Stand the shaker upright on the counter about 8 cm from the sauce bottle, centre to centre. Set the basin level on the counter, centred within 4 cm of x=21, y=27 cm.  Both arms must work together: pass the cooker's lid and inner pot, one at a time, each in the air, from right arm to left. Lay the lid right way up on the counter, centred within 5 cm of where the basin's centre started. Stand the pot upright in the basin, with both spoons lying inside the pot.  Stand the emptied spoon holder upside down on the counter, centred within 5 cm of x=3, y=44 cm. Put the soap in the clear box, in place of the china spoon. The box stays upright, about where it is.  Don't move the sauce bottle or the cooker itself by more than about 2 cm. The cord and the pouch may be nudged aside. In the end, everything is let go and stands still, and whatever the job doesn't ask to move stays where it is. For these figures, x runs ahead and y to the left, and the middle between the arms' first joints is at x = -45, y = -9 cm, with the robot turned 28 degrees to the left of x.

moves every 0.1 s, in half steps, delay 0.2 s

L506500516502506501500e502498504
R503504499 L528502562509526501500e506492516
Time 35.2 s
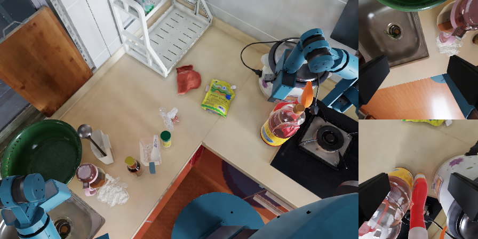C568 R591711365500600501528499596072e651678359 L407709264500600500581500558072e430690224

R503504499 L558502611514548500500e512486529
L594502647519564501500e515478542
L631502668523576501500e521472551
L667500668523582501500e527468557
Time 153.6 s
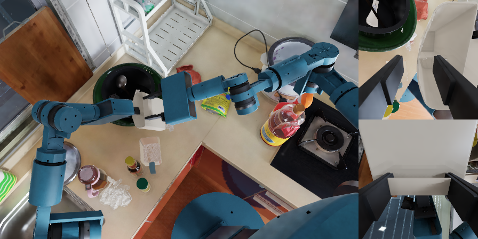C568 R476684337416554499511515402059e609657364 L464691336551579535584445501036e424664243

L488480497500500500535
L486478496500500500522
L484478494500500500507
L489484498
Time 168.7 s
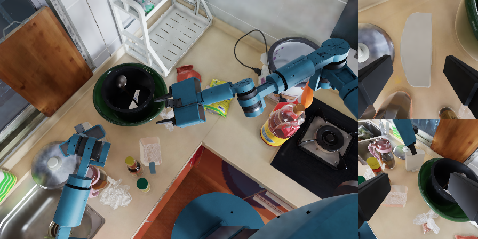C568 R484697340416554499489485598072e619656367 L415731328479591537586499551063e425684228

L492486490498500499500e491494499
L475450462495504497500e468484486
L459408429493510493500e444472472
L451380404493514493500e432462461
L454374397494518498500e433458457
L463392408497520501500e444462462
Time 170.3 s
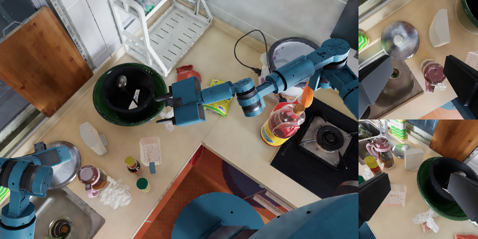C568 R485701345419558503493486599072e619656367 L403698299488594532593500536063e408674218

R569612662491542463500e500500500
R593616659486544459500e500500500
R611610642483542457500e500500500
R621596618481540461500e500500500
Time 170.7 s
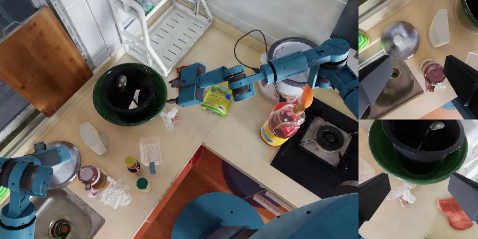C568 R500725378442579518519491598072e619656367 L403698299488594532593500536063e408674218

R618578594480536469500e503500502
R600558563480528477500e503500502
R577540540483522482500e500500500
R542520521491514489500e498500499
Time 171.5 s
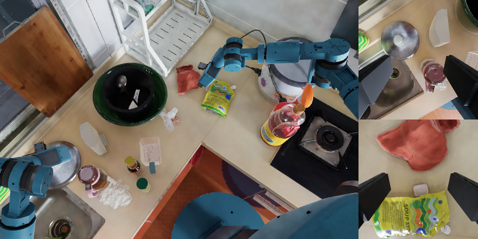C568 R530745401475596514548500588072e619656367 L403698299488594532593500536063e408674218

hold
R501524496e494502498
R503574492497498501500e482504495
R512604493e472506491
R516582501501502498500e478506493
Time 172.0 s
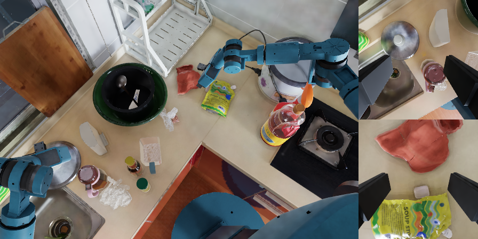C568 R530752401474596514548501588072e617656367 L403698299488594532593500536063e408674218

R511534502e492502497
R503506499
hold
hold
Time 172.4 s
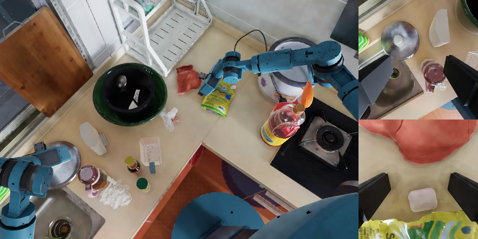C568 R532763400475596514548500587072e615657366 L403698299488594532593500536063e408674218

hold
R511502498e512500503
R530506491e532498510
R533508491e534496511
R518504495e518498505
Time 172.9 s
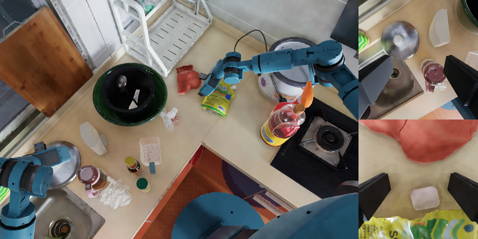C568 R535763399475596514548500587072e616657366 L403698299488594532593500536063e408674218

R504500501
hold
hold
hold
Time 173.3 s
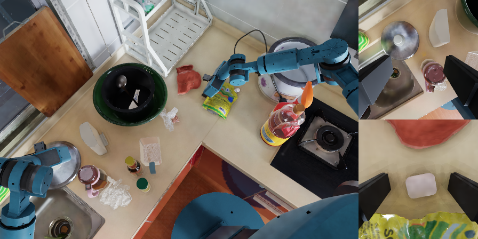C568 R537764398475596514548500588072e620657367 L403698299488594532593500536063e408674218

R500500500500500500495
R500500500500500500495
R500500500500500500493
R500500500500500500493
R500500500500500500493
R500500500500500500493
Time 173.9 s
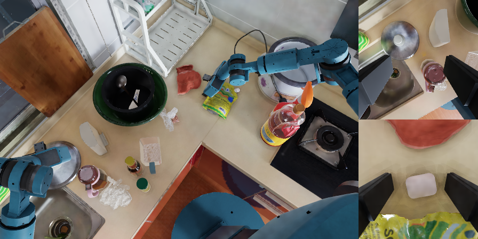C568 R537764398475596514548500588061e620657367 L403698299488594532593500536063e408674218

R500500500500500500493
R500500500500500500493
R500500500500500500493
R500500500500500500493
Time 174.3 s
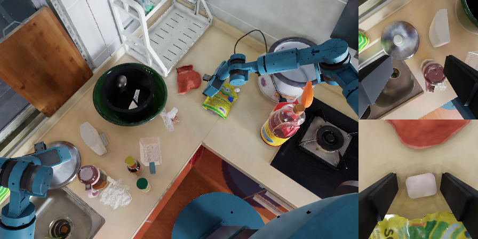C568 R537764398475596514548500588049e620657367 L403698299488594532593500536063e408674218

R498500499500500500493
R500500500500500500493
R501500498500500500493
R500500500500500500493
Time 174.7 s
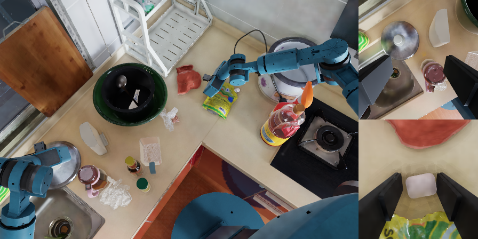C568 R537764398475596514548500588038e620657367 L403698299488594532593500536063e408674218

R500500500500500500493
R500500500500500500493
R500500500500500500495
R500500500500500500495
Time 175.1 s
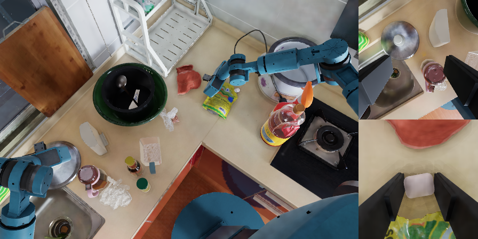C568 R537764399475596514548500588034e620657367 L403698299488594532593500536063e408674218

R500500500500500500506
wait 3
R483494474500494500500e494500498
R437470412497482501500e477500494
R391436347498470503500e457500488
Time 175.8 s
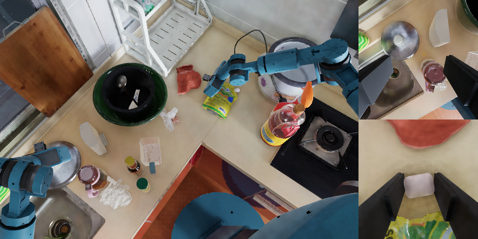C568 R536764397475596514547500588034e618657367 L403698299488594532593500536063e408674218

R371404312503464509500e448500484
R380386313507464514500e449500483
R406390343507470514500e453500483
R443426402504482512500e470500487
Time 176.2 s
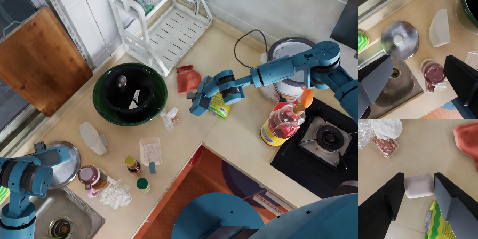C568 R512745360467594509524500597034e611657365 L403698299488594532593500536063e408674218

R477470463501492506500e489500495
R496496495
hold
hold
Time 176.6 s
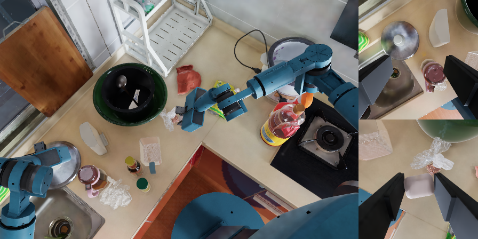C568 R505735348461592507516499599034e605657363 L403698299488594532593500536063e408674218

hold
R477502487502496504500e486504493
R423506453509484511500e445510470
R371506409517472518500e405514444
R348500371520466523500e389514425
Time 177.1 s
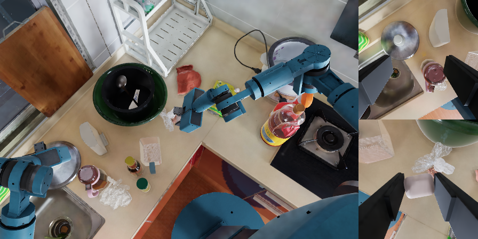C568 R497735345457590509511496599034e599657359 L403698299488594532593500536063e408674218

R366494369517466521500e403510425
R418494404510476514500e439506447
R469496457503492507500e476502479
R496502492
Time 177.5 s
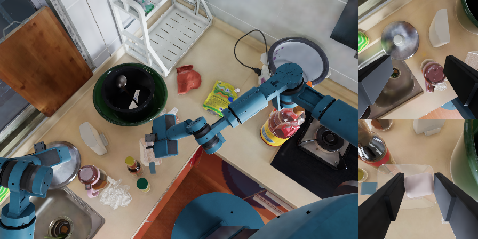C568 R470734320442581507490484598034e583659347 L403698299488594532593500536063e408674218

hold
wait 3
R501508503501500496500e495498497
R503532507498504489500e482498483
R505558511496508481500e470500470
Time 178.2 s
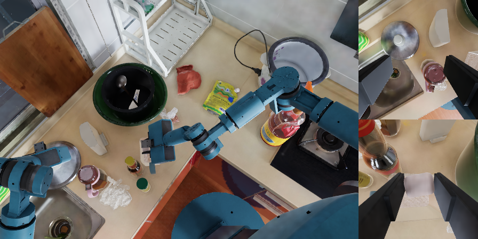C568 R469735320443582508490484598034e579660344 L403698299488594532593500536063e408674218

R509574511495510475500e460502456
R508572506492514476500e455502448
R506562502491514477500e454500443
R502550494491514482500e455500441
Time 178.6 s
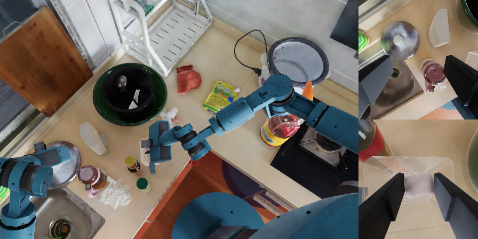C568 R471750322458591508496490599034e572660337 L403698299488594532593500536063e408674218

R498534492490514486500e462498445
R495520489492510490500e470498455
R493508493496506495500e483500472
R496502495e495500489
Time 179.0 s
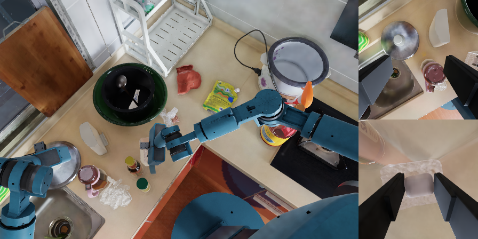C568 R472758321470595505505497600034e565660327 L403698299488594532593500536063e408674218

hold
hold
hold
hold
